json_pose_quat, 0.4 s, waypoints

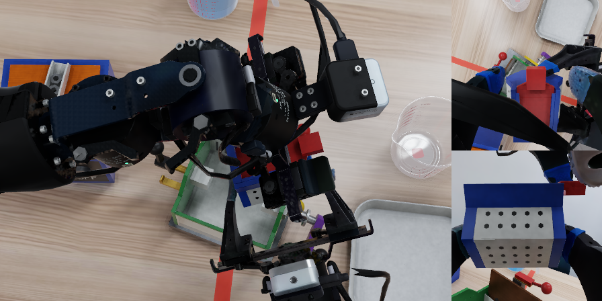R 278 -36 228, 82 38 43, 33 -92 19, 68. L 294 -74 279, 18 -48 -86, -94 -33 -2, 62. Camera 57 -20 913, 33 4 -94, 13 -99 0
{"right": {"position": [0.278, -0.036, 0.228], "rotation": [0.093, -0.506, -0.172, -0.840], "gripper": 0.068}, "left": {"position": [0.294, -0.074, 0.279], "rotation": [0.147, 0.784, -0.561, 0.222], "gripper": 0.062}}

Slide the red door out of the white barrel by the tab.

{"right": {"rotation": [0.092, -0.508, -0.172, -0.839], "gripper": 0.045}, "left": {"position": [0.295, -0.073, 0.277], "rotation": [0.148, 0.785, -0.561, 0.219], "gripper": 0.036}}
